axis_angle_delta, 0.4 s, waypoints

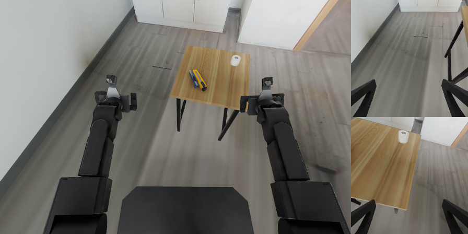R 602 -288 111, 84 -13 -53, -5 -99 16, 99. L 612 265 121, 86 8 -51, 2 -99 -12, 99. Base. Camera 216 26 628, 50 2 -87, 1 -100 -2

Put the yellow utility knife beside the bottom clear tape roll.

right position: 0.0 0.0 0.0
left position: 0.0 0.0 0.1; rotation: 0.01 -0.99 -0.14 0.1
base: 2.0 -0.4 0.7
